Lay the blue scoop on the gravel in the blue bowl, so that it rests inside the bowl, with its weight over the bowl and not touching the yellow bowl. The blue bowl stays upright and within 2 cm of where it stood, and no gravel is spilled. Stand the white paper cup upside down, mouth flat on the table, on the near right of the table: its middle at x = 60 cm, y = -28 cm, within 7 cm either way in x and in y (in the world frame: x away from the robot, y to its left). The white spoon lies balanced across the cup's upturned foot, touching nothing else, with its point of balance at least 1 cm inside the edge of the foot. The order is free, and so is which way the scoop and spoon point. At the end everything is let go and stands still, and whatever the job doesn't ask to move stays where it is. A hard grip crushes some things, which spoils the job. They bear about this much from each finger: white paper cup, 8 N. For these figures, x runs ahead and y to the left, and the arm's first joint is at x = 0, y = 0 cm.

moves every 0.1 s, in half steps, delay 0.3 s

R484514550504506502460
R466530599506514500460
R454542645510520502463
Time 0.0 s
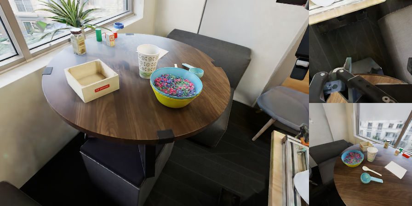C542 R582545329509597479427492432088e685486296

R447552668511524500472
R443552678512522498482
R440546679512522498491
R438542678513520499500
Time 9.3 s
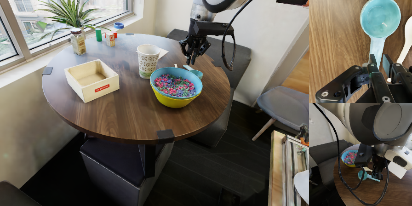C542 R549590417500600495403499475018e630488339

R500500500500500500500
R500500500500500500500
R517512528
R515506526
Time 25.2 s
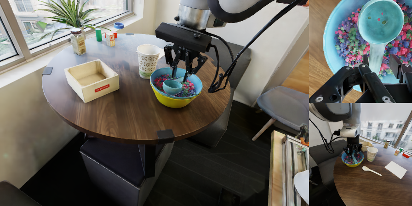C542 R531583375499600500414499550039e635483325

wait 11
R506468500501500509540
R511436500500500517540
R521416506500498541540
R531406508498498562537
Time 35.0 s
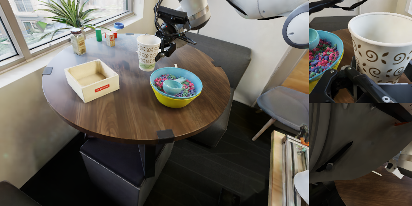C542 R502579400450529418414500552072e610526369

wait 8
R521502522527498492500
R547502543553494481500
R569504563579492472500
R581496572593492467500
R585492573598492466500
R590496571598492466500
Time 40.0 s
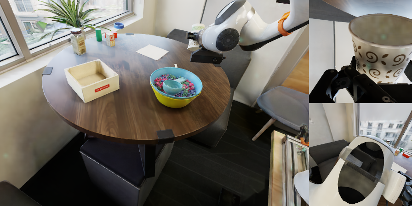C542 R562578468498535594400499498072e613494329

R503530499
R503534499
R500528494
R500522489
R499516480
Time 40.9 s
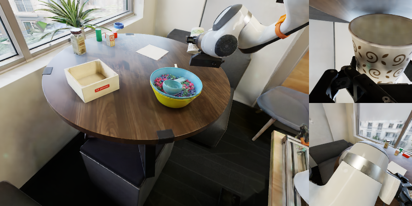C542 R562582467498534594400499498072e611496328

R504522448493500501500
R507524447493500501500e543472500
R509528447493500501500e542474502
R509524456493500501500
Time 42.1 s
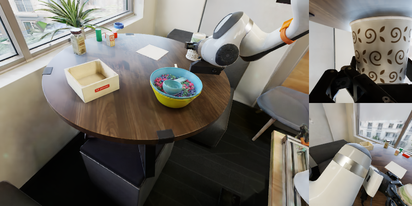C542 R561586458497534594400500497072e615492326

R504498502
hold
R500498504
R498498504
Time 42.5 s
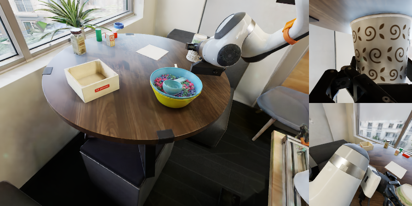C542 R562586457497535594400498498072e617491327

R498498504
hold
R497498503501500498516
R497498503503500499516
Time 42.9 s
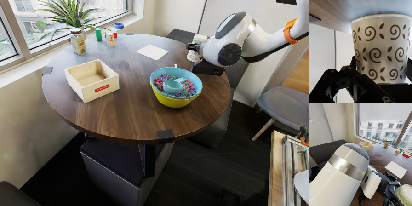C542 R563586457497536593400499498072e617491327

R497498503502502501515
R497500503502502501505
hold
hold
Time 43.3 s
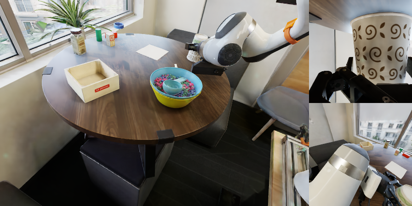C542 R563586457497535593400500497085e617491327

hold
hold
hold
hold
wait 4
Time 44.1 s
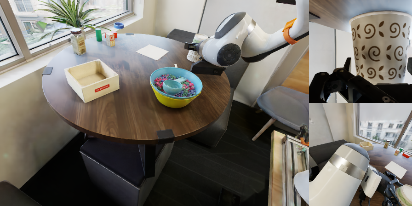C542 R563586457498535594400500498088e617491327

hold
hold
hold
R501484472
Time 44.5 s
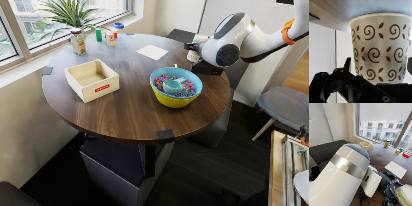C542 R562586457498535594400500498088e616491326

R501470449
R500462425489502500500
R505460407476504501500
R506466401454508501500
R504472400435510501500
R492480402419508502461
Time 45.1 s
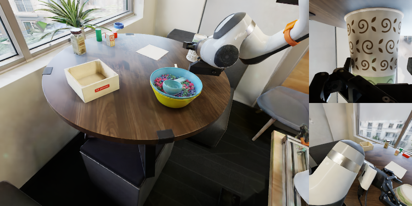C542 R560584454499533594400499499088e618490325

R484486407418506501461
R482488428437500500463
R467492433440496499473
R474496448458494498482
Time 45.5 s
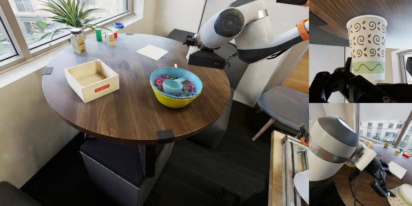C542 R558580442505555583400498508086e632484325

R462498444450494497491
R471496460462496498500
R455494451451494497500
R442496446442490498500
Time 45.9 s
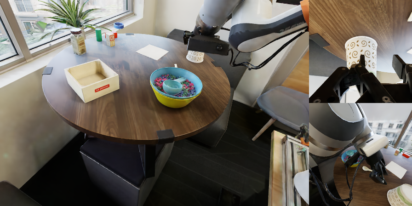C542 R553580431505581559401499511049e637483326

R433494442435488501500
R431492448435486501500
R441492459443488503500
R451492467449488503500
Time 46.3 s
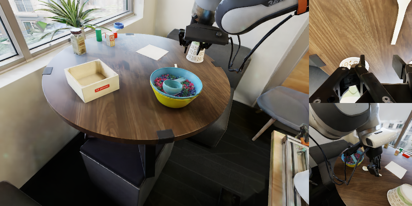C542 R547580421503594534400499509049e633484325

R467494485470490501500
R483494500483494500500
R493496508494496498500
R499496508
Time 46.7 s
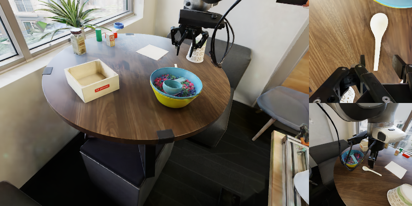C542 R538579412498600504400498505049e623488326

R503494510
R505494509
R505494509
R502498505
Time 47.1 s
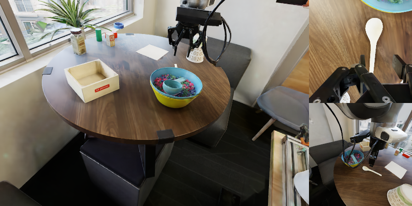C542 R536579411498600500400498504049e620489327

hold
hold
hold
hold
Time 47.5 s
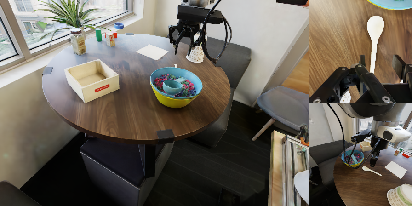C542 R537578412499600499400499503049e620490328

hold
hold
hold
R499530523500502500481
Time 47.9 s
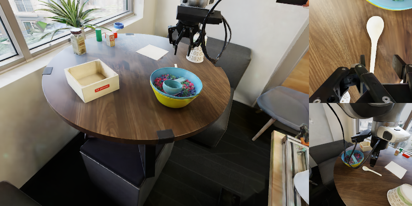C542 R536579412499600499400499503049e619490328

R498562547500502500481
R498588558501502498483
R495604565503502499493
R491596548
R489580532
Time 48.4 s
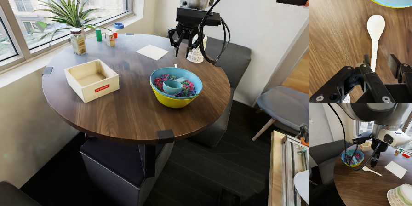C542 R537582414499600497400499503033e617491329

R488556519
R489536511
R490516509
R493506508
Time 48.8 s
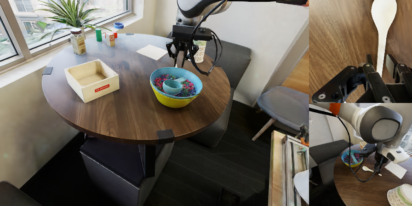C542 R537597420501600497400501505029e610497332

R495500507
R495498507
R495500507
R495500507
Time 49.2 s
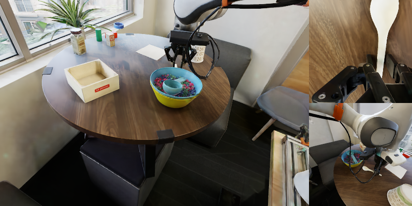C542 R536600420501600497400501504029e608498332

R498500506
hold
hold
R502500496
R502500494
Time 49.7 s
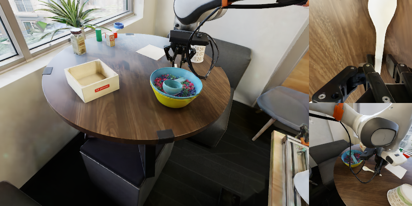C542 R536600421500600498400500504029e608499333

R502500494
R503500497
R503498497
R502498496
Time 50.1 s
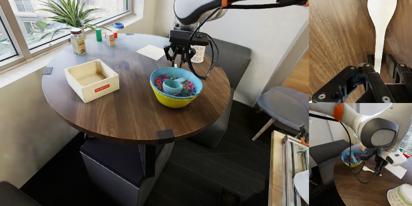C542 R536600421499600499400499504029e608499333

R502498496
R502498496
R502498496
R502498496
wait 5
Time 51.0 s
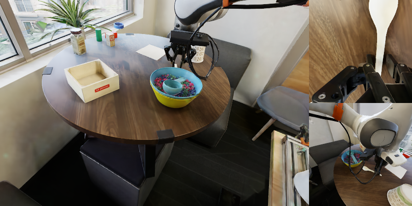C542 R536600421499600498400499504029e609498333

hold
R500500500503500499470
R500500500503500499470
R502500501501500498473
R504500502501500498483
R504500502501500498491
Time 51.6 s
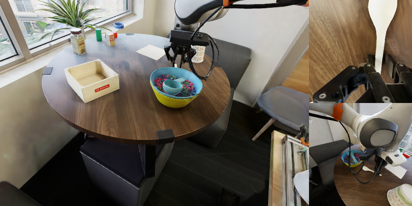C542 R536600421499600498400499504022e609498333

R504500502501500498491
R504500502501500498491
R504500502
R504500502
R504500502
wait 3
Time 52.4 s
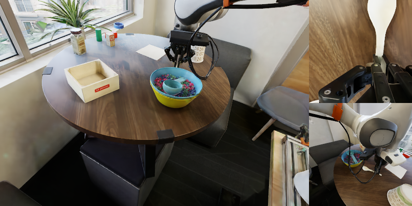C542 R536600421499600499400499504009e609498332

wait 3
R503472508498494499491
R507444516498486499491
R514418540495464496491
R517402563491442494491
R523396583490424494491
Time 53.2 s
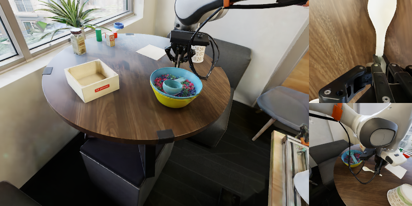C542 R536599421500600499400500503009e609498333

R524400596490414494491
R522412600490408494491
R518424600492404493491
R514442599492402493491
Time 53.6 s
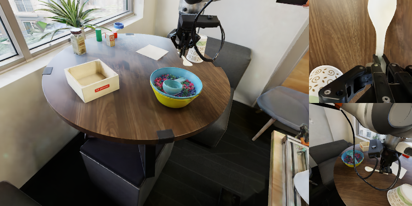C542 R541585428503600497403502477009e611498336

R514454599490402492491
R512470593490408492491
R512480593490414492491
R509496584491424494491
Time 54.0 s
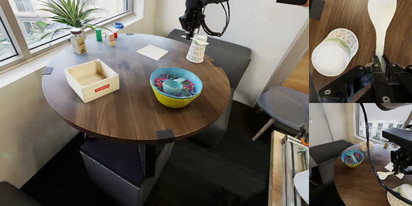C542 R547571440507600495423502436009e612501345

R508504577491432494491
R499512556493452495491
R491514537496470498491
R486516524498482499491
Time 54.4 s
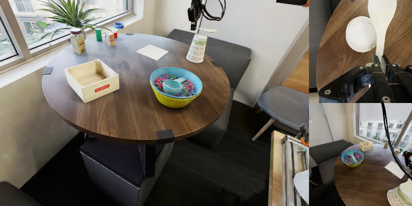C542 R551566450512599494450501413009e611508355

R484514513498488499491
R485512509497490501491
R488512508497492501491
R491510511499494502491
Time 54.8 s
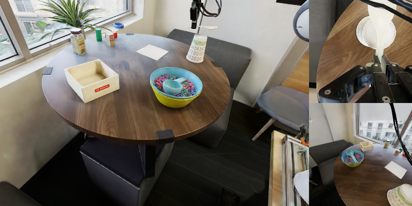C542 R553566456515599495466500406009e610516362

R491502511
R490494504
R489488500
R491488496
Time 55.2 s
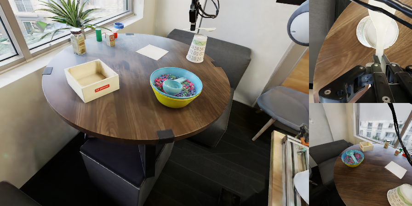C542 R552568457516599494468499405009e610519364

R495492496
hold
R501504498
R501504498
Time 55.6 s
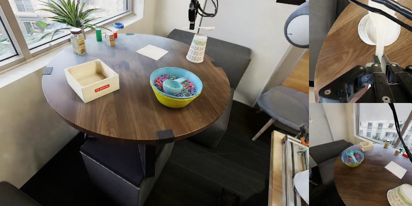C542 R551567457515599495470500405009e609520365

R501504498
R501504498
R499504497
R499502497
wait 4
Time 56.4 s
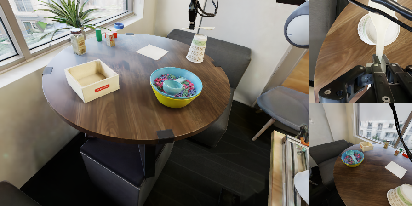C542 R551567457515599495470499405009e609520365

hold
R499512493
R497526486
R495532485
R497528481
R500518485
R503512488
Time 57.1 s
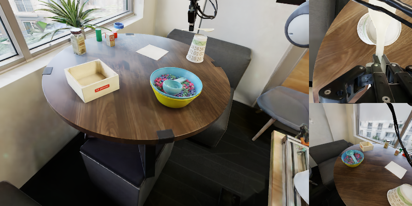C542 R551570457514599494469499405009e609519364

R505502493
R506498496
R506496496
R503496497
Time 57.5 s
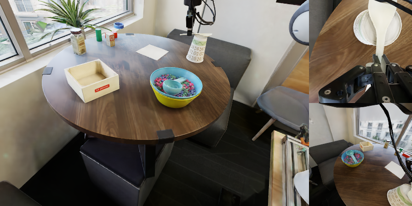C542 R550574455514599493469497405009e609517362

R503496497
R502496496
R503496497
R504496500
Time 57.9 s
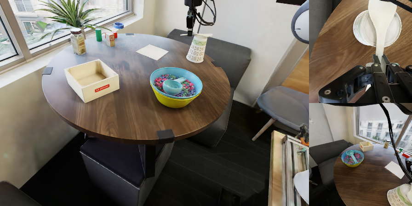C542 R550574455513599493469497405009e609516362

R506496500
R506496502
R503498503
hold
